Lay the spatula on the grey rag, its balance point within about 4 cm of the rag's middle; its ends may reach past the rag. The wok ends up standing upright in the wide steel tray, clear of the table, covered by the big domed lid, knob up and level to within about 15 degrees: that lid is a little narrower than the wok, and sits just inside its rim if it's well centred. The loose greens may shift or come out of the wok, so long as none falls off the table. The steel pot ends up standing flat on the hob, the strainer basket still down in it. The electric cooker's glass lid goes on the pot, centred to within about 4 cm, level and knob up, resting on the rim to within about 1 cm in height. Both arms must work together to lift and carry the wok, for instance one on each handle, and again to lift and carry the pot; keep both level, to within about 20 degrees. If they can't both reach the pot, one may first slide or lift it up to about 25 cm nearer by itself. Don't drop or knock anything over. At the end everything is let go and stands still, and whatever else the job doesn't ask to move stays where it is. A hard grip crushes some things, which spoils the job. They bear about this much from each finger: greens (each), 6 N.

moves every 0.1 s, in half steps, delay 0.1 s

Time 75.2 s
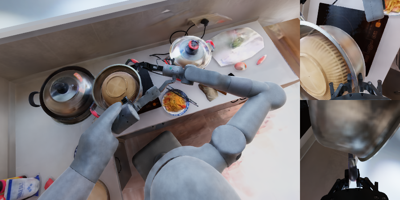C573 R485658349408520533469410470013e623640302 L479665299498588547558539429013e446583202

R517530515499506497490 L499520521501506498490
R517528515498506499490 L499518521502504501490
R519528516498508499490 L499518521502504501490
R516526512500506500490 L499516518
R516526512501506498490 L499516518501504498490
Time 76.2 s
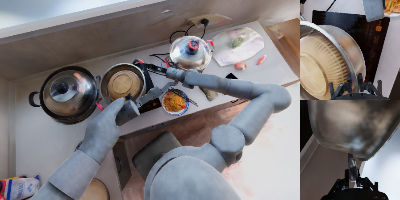C573 R493669355412520543466410473013e626640300 L481677306502588547550539423013e445587211

R518532513498506499490 L499520521501504498490
R514528511498506499490 L499516518500504500490
R514528511498506499490 L498516520
R514530511499506497490 L498520520503504499490
R514532511499506497490 L499522521503506499490
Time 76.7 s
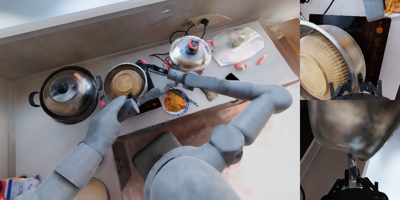C573 R496675358414521547465410475013e626640300 L482682310505588546547539421013e446590216

R514532511500506500490 L499522518
R514534511 L499522518500504500490
R513534513499506497490 L499522518500504500490
R513534513499506497490 L498522520503504499490
R513530510 L499520518
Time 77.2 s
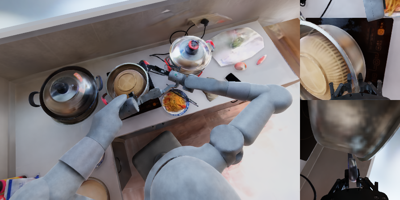C573 R499680361416520550464410476013e626641300 L483688313506588546544539419014e446593220

R511532509498504499490 L500520516501504498490
R511534509498506499490 L497522517
R510536506 L498524515500502500490e486530515
R511536509499504497490 L500526516502504501490e485532517
R511534509501504498490 L501524514
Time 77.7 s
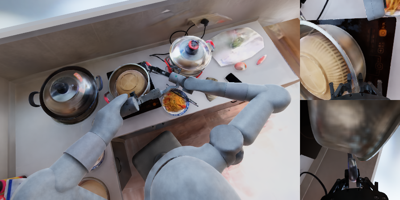C573 R501687363418521553463410478013e625642300 L483695316508588546540539417014e445598224

R509534508501506498490 L501524514501502498490
R511536509 L500526516501504498490
R510534506 L497522512
R510536503497504498490 L496522511
R510538503 L493524512500502500490e487530511
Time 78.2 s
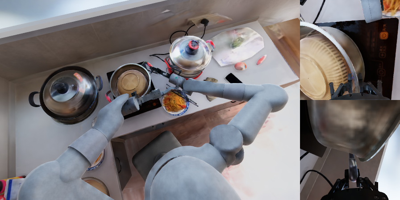C573 R503693365420520556463410479013e624644301 L485700318510588546538539416012e444603228

R506534501 L492522509e484532507
R503528499 L492518505
R500524496 L490514506
R500524496 L488514505
R499520495 L486514504
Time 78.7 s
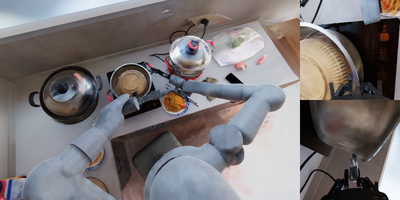C573 R504697366421520557462410480014e623645302 L485704319512588546537539415010e442607229

R497518494 L486512504
R498514492498498499536 L486512501501496503522e488518500
R498512492498498499536 L486510501501496503522e487516499
R499504495500500500529 L488510497498496499518
R502502504501502498510 L496508495
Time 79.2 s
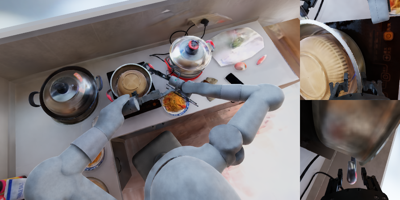C573 R504699365420521556462410480048e623646302 L484704320510587548537541417030e441609229

R502504504 L495508492
R502504504 L496508495
R502502504 L496506495
L498504496
R509500496 L497490494
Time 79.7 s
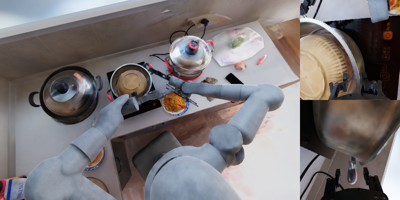C573 R504699365420521557462410480049e623645302 L484705320511588547538540416031e441609229

R515498490 L498480487
R519496488 L497470489
R519494488 L497468489
R519494488 L497468489
R519496488 L498470487
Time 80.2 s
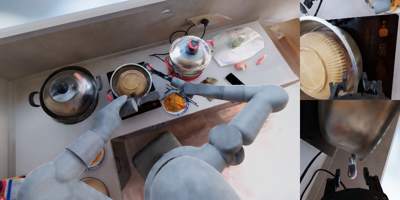C573 R508698362420521557461410480049e626643300 L483700316511588546538539416031e440606225

R519496488 L498470487
R517496491 L500476493
R531462483492502502521 L502460480
R546426474481506505521 L505444464
R542416483475510506514 L506442459
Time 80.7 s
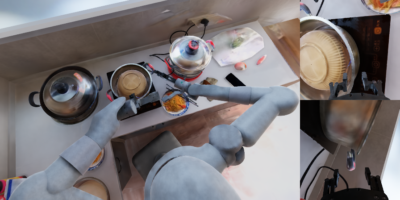C573 R515692358421525556462408488067e631637294 L483692310511588546538539416031e438601220

R528428488471510506500 L506452462
R517440494468510507500 L507462465
R514444499470510508500 L507466469
R510452503470510508500 L507470472
R509456505469510509500 L505472475502502501500
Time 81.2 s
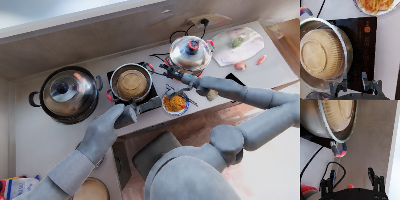C573 R520680356425539554468408521069e637628285 L484683301511588546538539416031e436596210

R506458506469510509500 L504476477
R508462510468512507500 L505478480e492498479
R506462510468512507500 L506478478e492498479
R505464512470512508500 L506478478
R500466512470510508500 L505480480
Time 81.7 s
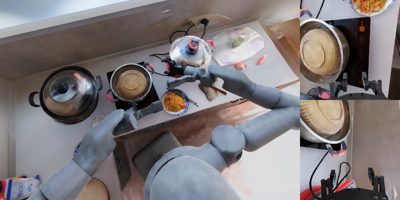C573 R522673357428549548476417550069e638629283 L485679296510588546537540416031e435594205

R500468512467510508500 L506480482
R500468512467510508500 L505482484
R500470512468512507500 L503482483
R498478508484506504500 L502488489
R497486505 L502492497
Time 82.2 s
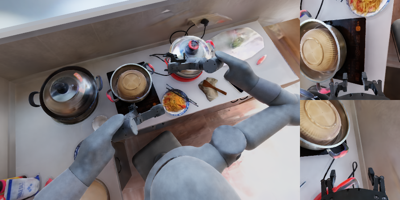C573 R522668359429558539487434574069e636631287 L485675292511588546537540416031e435593201

R499496502 L502496501
L502496501
L502496501
L502496501
hold
hold
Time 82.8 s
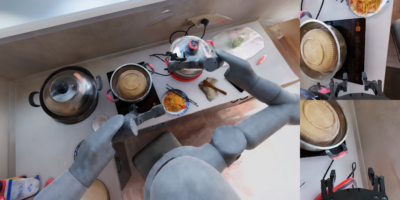C573 R522667359428558539487434574069e636632287 L486675291511588547537540416031e435592200

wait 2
R512496514496508502500e502500497
R549488550484526507500e505502491
R598476590469548514500e509504485
R636466608458564524500e512506479
R652462601450568533500e514510476
R653462579447564538500e513514478
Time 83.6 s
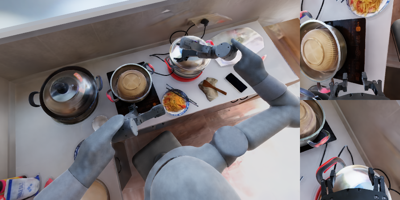C573 R546662378437561548531463588069e638633284 L486675291511588547537540416031e435592200

R636462553451554540500e512516479
R603468531461540538500e510514483
R564478517478524526500e507510488
R529492506491508511500e503504495
R509500501
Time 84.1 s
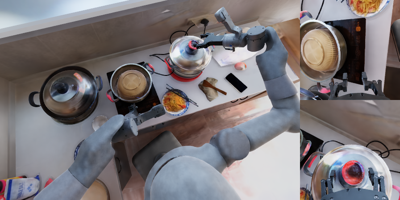C573 R567655386435558549561500580069e640636281 L486675291511588547537540416031e435592200

R503502499
hold
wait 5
R499512502
R497524505
R497532505
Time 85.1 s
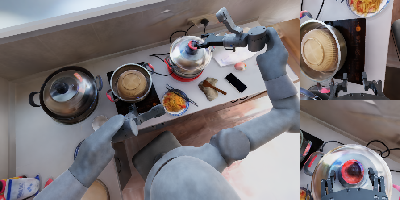C573 R567657386435558549561500580069e640636281 L486675291511588547537540416031e435592200

R497532505
R497532505
R497530505
R498522503
R492520505
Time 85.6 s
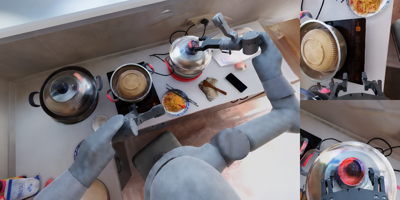C573 R567664387435558549561500579069e640636281 L486675291511588547537540416031e435592200

R487522511
R482526510
R484526511
R488522509
R492512505498500499460
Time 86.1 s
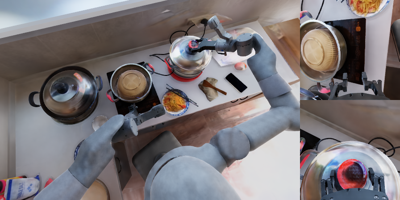C573 R564669389435558549561500579069e639635283 L486675291511588547537540416031e435592200

R496504502500500500460
R497500501500500500460
R497500501500500500460
R498500499500500500460
R498500499500500500460
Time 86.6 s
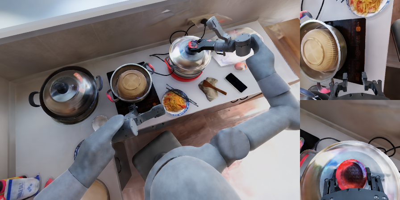C573 R564670390436559549561500579057e638635283 L486675291511588547537540416031e435592200

R498470499
R500440500
R492408490503498502490
R489394479505496503490
R482400459505490503490
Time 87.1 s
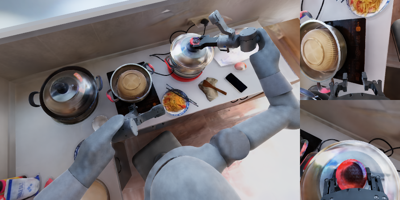C573 R563657387436561548560501580057e638636283 L486675291511588547537540416031e435592200

R479408446503490502490
R480418432503490502490
R480422428505488503490
R490450457503492502490
R497476489
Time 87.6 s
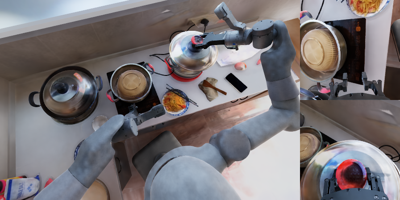C573 R559642373432560542553501585057e639636282 L486675291511588547537540416031e435592200

R501492503
R499492502
R499492502
R500492500
R500492500
R500496500
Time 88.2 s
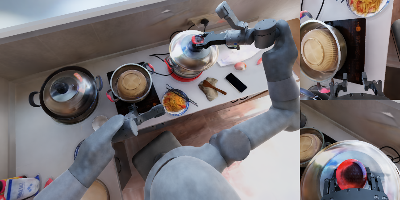C573 R559640372432560542553500585057e639636282 L486675291511588547537540416031e435592200

R500498500
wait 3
R488504500502498501490e498500503
R455512501502492501490e490500517
R410528498499482502490e478500541
R362540490501474503490e465496559
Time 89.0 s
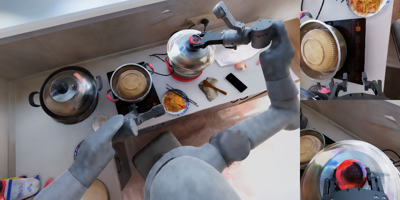C573 R550642372428558539548500588057e636636286 L486675291511588547537540416031e435592200

R333548480500470504490e453492568
R313554462500468504490e442486575
R304558447501468503490e432480576
R308562431500470500490e424472574
R324566424498474499490e419464566
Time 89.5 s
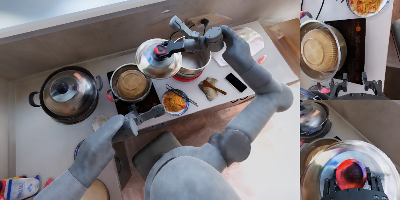C573 R504655363418554520524501597057e622632302 L486675291511588547537540416031e435592200

R348566424499480497490e418458556
R375568428500486493490e421458544
R402566438501490491490e427458533
R431558452502494492490e437464523
R456546469502498492490e454472515
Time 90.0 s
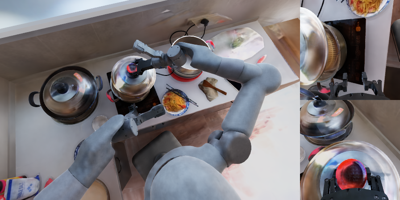C573 R474671347419557510513501599056e605624313 L486675291511588547537540416031e435592200

R475528483e473482507
R491510492e489492503
hold
hold
hold
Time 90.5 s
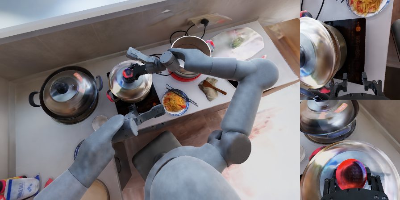C573 R471674344420559510513500599056e600621315 L486675291511588547537540416031e435592200

hold
R500514500
R498526499
R499534497
R499536495
R500528496
R500522496
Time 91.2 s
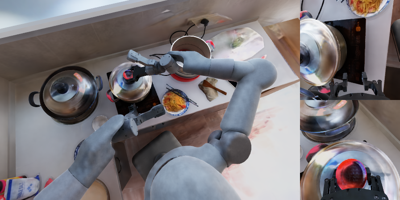C573 R470680344420559511513500599056e599622315 L486675291511588547537540416031e435592200

R499520497
R499518497
R501514498
R500508500500500500514
R498506499500500500514
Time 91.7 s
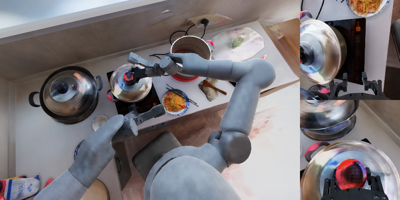C573 R470683344420559511513500599057e599623316 L486675291511588547537540416031e435592200

R498504499500500500513
R501508498
R504510498
R504510498
R503508499
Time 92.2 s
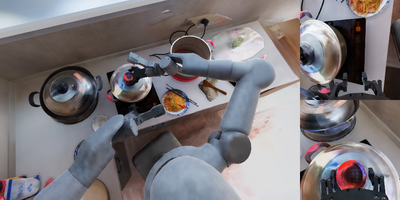C573 R470682344419558511513500599069e600622315 L486675291511588547537540416031e435592200

R515480497
R528450496
R540414496
R545398494
R526430499
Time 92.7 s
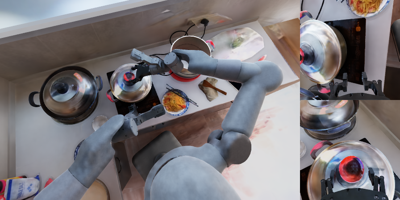C573 R478670343421560510513500599069e605621313 L486675291511588547537540416031e435592200

R506470501
hold
hold
hold
hold
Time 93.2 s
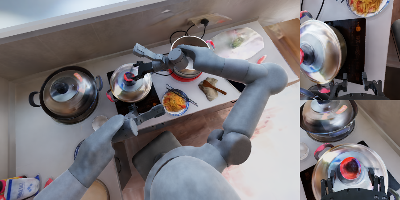C573 R478666343420559511513500599069e608621311 L486675291511588547537540416031e435592200

hold
hold
hold
hold
hold
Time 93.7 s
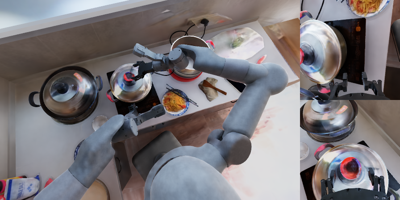C573 R479666343420559511513500599069e608621311 L486675291511588547537540416031e435592200

hold
hold
hold
hold
hold
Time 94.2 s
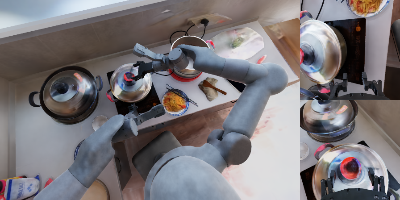C573 R479666343420559511513500599069e608621311 L486675291511588547537540416031e435592200

done
